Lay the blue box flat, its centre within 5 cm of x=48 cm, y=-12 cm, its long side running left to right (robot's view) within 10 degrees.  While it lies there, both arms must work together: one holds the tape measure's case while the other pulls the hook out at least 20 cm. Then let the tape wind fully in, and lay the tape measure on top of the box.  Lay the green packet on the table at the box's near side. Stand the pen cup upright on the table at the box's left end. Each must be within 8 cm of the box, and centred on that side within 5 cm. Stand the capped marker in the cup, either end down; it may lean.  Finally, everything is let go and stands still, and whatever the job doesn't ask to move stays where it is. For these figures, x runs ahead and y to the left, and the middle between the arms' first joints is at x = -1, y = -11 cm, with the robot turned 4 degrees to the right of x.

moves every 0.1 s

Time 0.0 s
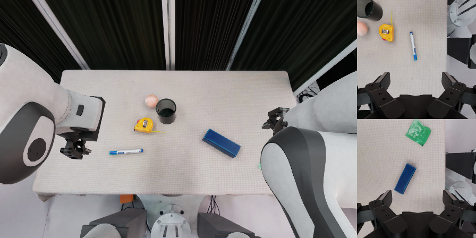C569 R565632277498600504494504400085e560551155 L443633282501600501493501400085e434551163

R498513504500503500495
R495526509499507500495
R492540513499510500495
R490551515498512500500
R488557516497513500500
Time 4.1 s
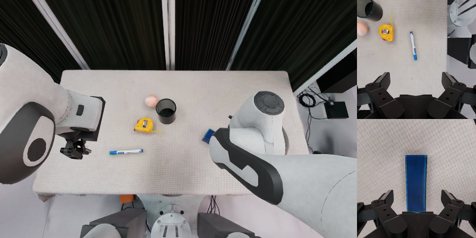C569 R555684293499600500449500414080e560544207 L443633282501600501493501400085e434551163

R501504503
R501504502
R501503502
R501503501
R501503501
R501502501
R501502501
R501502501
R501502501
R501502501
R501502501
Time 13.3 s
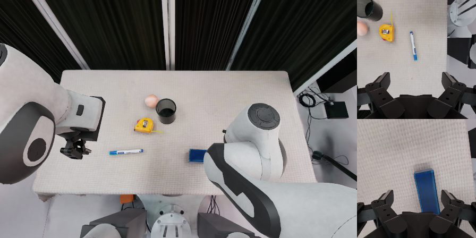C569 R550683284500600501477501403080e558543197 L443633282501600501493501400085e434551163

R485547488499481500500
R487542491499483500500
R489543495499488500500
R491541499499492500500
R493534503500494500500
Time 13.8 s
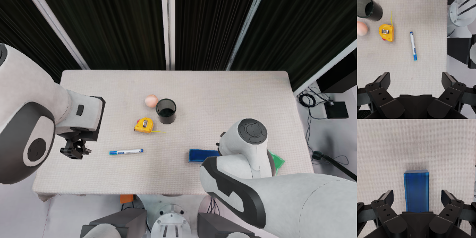C569 R547694279500600500491500400080e558544207 L443633282501600501493501400085e434551163

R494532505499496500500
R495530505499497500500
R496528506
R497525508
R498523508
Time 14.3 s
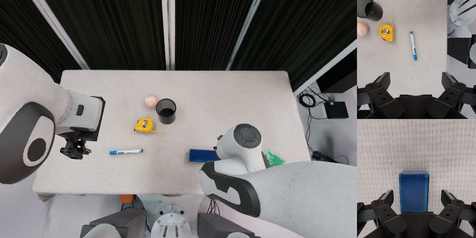C569 R547701278500600500495500400080e558546215 L443633282501600501493501400085e434551163

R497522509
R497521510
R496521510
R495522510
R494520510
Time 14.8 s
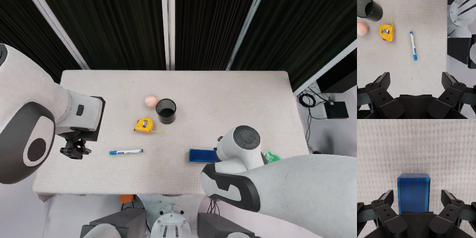C569 R547704278500600500495500400080e559547219 L443633282501600501493501400085e434551163

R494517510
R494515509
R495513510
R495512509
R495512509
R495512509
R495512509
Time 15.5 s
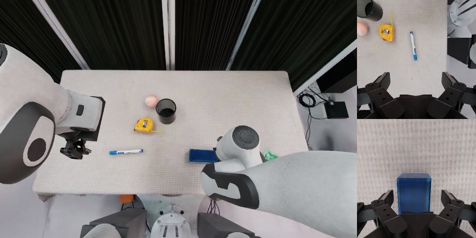C569 R547705278500600500495500400080e559548221 L443633282501600501493501400085e434551163

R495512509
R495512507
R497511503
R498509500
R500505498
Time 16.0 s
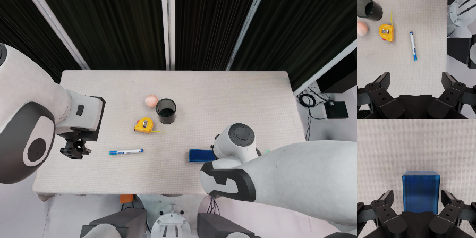C569 R546708281500600500494500400080e559550226 L443633282501600501493501400085e434551163

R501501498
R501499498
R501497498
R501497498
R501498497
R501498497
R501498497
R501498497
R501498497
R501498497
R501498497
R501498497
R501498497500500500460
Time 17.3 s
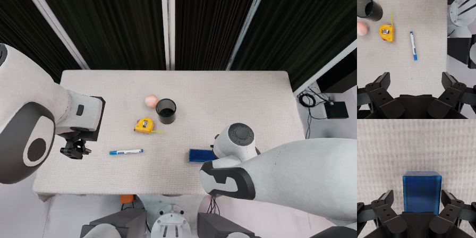C569 R546709281500600500495500400080e559550227 L443633282501600501493501400085e434551163

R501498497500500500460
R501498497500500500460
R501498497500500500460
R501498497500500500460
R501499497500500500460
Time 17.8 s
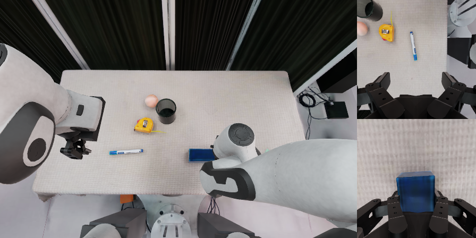C569 R546709281500600500494500400046e559550226 L443633282501600501493501400085e434551163

R501499498500500500460
R501499498500500500460
R501499498
R501499498
R501498498
R501498498
R501499498
R501498498
R501498498
R501499498
R501499498
R501499498
R501499498
R501499498
R501499498
R499486499
R498473500
R487470510
R477469522501498500490
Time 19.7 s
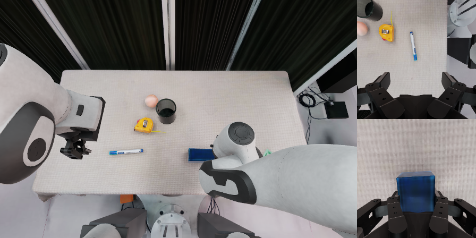C569 R545706280500600499494499400046e559549223 L443633282501600501493501400085e434551163

R470473529
R464481535
R459489538499499501490
R456495539
R454500541498499501490
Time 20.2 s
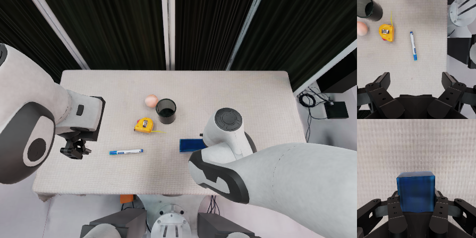C569 R534698290501600502498502400046e556548220 L443633282501600501493501400085e434551163

R452505542498498501490
R453508542498498501490
R454511542498498500490
R457512540497498500490
R461512537
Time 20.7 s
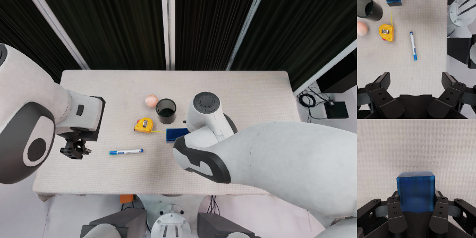C569 R521698302500600502500502400046e553551228 L443633282501600501493501400085e434551163

R468511531
R476515525
R482518519
R485520516
R487520514
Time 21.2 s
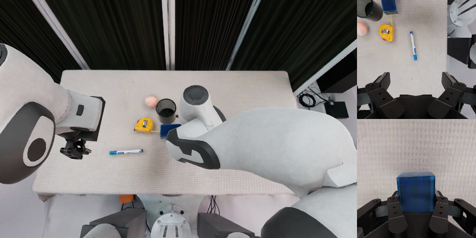C569 R515701306500600500501500400046e551555235 L443633282501600501493501400085e434551163

R488516514
R490514514
R491514513
R491514513
R491515512
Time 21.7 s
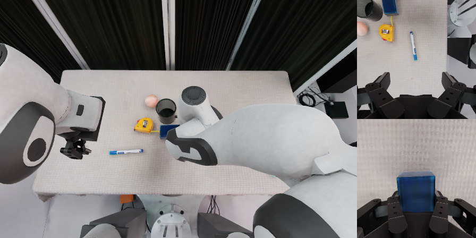C569 R515705307500600499501499400046e550557238 L443633282501600501493501400085e434551163

R491514512
R491512512
R491509513
R491507513
R491506513
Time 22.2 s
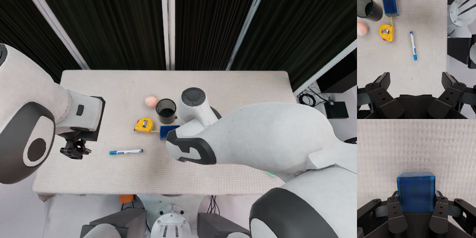C569 R515706307500600499501499400046e550559239 L443633282501600501493501400085e434551163

R491506513
R491506512
R492506511
R494506509
R495505508
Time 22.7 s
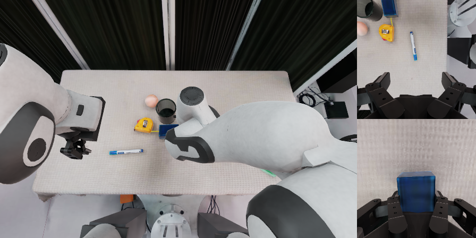C569 R513707308500600499501499400046e549559240 L443633282501600501493501400085e434551163

R495504507
R495504507
R495503507
R496503506
R497503505
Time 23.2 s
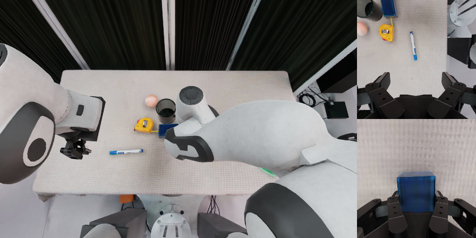C569 R513707309500600499501499400046e549560241 L443633282501600501493501400085e434551163

R497503504
R497503504
R497502504
R497502504
R497502504
R498502504
R498502503
R498502503
R498501503
R498501503
R498501503
R498501503501499500534
R498501503501499500534
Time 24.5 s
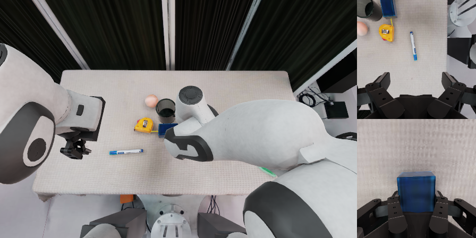C569 R513708309500600500501500400049e549560241 L443633282501600501493501400085e434551163

R498501502500500500534
R499502502500500500528
R499502501500500500516
R499502501500500500505
R499502501
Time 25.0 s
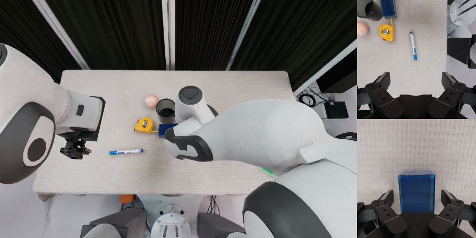C569 R512707310500600500501500400080e549560241 L443633282501600501493501400085e434551163

R499502501
R499502501
R499502501
hold
hold
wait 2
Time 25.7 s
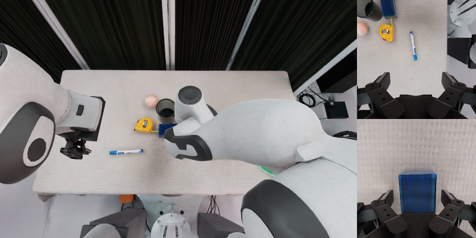C569 R512708310500600500501500400080e549560241 L443633282501600501493501400085e434551163

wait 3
R501485499
R501472499
R510453495
R520437489
R533443481498499500500
R544457473498498501500
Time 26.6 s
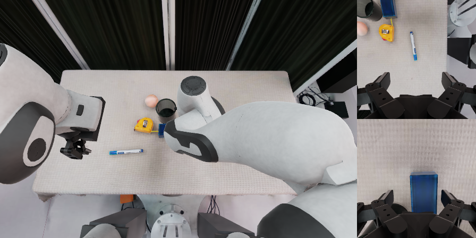C569 R516696313501600502501502400080e551555235 L443633282501600501493501400085e434551163

R552474466498497501500
R540488467497498502500
R538494467498498502500
R537495469499498502500
R542495470499497502500
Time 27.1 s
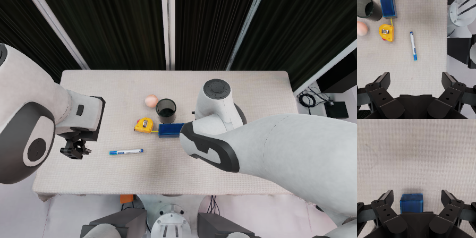C569 R531693306502600500503500400080e556550227 L443633282501600501493501400085e434551163

R534493474
R537492474
R539492474
R544492471501498502500
R535492474
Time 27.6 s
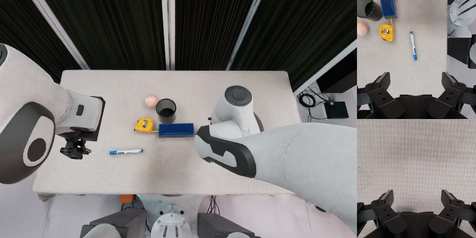C569 R545694301502600499504499400080e559549223 L443633282501600501493501400085e434551163

R537492473
R538492473500498502500
R543493471500497502500
R534493475501498502500
R535493474
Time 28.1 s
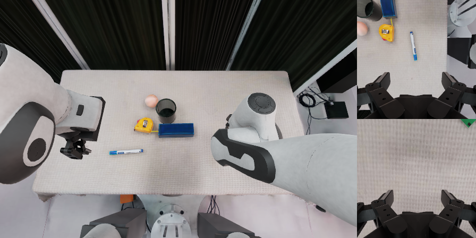C569 R559694297502600499506499400080e562547219 L443633282501600501493501400085e434551163

R536493473501498502500
R541493471501498502500
R533493475
R534493475501498502500
R535494474501498502500
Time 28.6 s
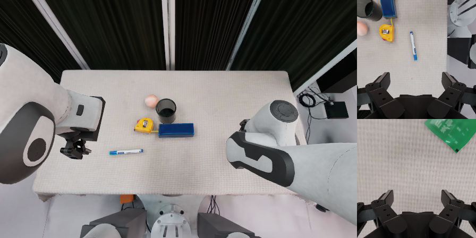C569 R572695292502600499508499400080e565546217 L443633282501600501493501400085e434551163

R539494472501498502500
R530494475
R532494475
R533494474501498502500
R538494473501497502500
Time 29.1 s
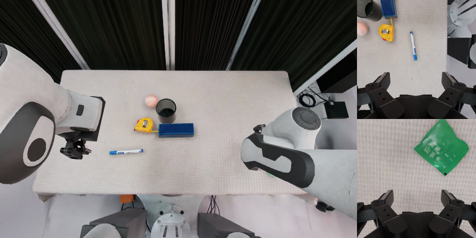C569 R586695287502600499510499400080e567546215 L443633282501600501493501400085e434551163

R529494476501498502500
R528494476501498502500
R524494478502498502500
R523494478502498502500
R521494479502498502500
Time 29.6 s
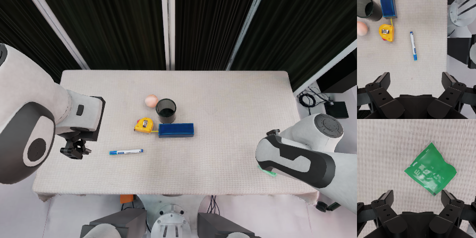C569 R599696282502600499511498401080e570546214 L443633282501600501493501400085e434551163

R517494480501499502500
R510494483501499502500
R506495485501499502500
R505495486502498502500
R505495486502498502500
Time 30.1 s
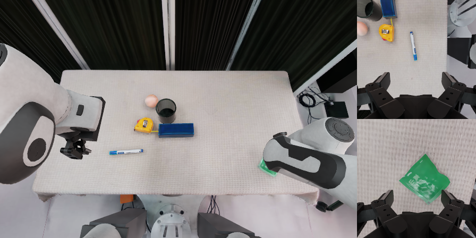C569 R604695280502600499512498401080e572546213 L443633282501600501493501400085e434551163

R506495486502499502500
R506495486501499503500
R505496486501499503500
R503496487501499503500
R500496489
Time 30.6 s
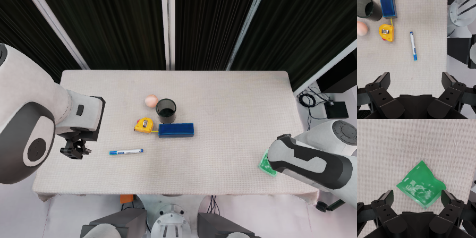C569 R608695278502600499513499401080e572546213 L443633282501600501493501400085e434551163

R498496490
R496496491
R496496491
R496496491
R496496491
R496496491
R496496491
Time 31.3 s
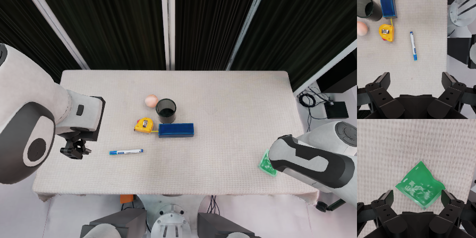C569 R608696277501600499512499401080e572546213 L443633282501600501493501400085e434551163

R495495492
R495495495
R495495498
R496497500
R497498500
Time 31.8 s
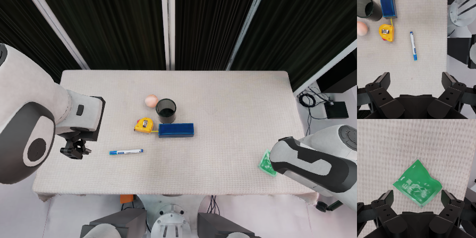C569 R608695276500600500513500401080e572545211 L443633282501600501493501400085e434551163

R497499500
R497499500
R497499500
R498499500
R498499501
R498499500
R498499500
R498499500
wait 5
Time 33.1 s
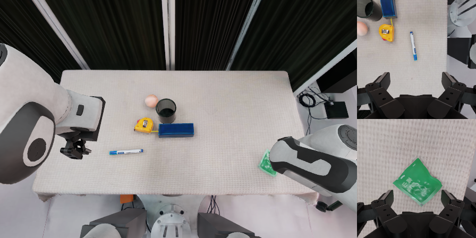C569 R607694276500600500513500401080e572545210 L443633282501600501493501400085e434551163

hold
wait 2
R513506501500500500495
R526512501500501500495
R535523502500501499495
R539532504
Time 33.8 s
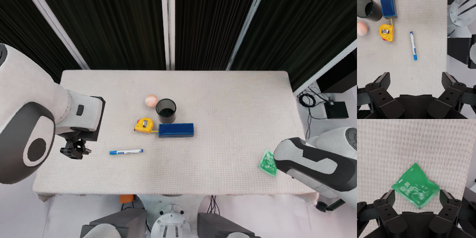C569 R610694275499600501513501401075e572545210 L443633282501600501493501400085e434551163

R538539507
R531539508
R522539509
R514536509
R509532509
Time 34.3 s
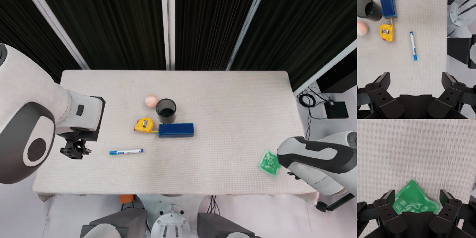C569 R618702274499600500512501401075e578549220 L443633282501600501493501400085e434551163

R506529509
R506526509
R506524508
R507523508
R508523508
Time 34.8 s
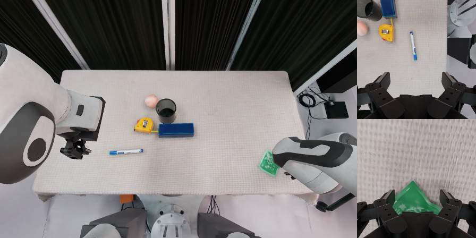C569 R617708274499600500512500401075e580552225 L443633282501600501493501400085e434551163

R508522508
R508520508
R508518508
R508516508
R508514507
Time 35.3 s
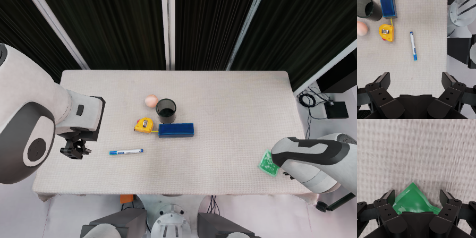C569 R617710275499600500512500401075e581553227 L443633282501600501493501400085e434551163

R508514507
R507514507
R507514507
R507514507
R507514507
R507514507
R506514506
R504513503
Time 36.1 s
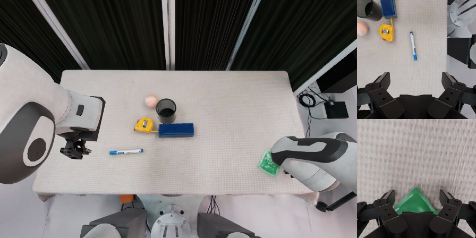C569 R619711276500600501512501401075e582554228 L443633282501600501493501400085e434551163

R502509500
R500505499
R499502499
R499502499
R499496499
R499491499
R491490498500502501500
R483490498500504501500
R473489497499506501500
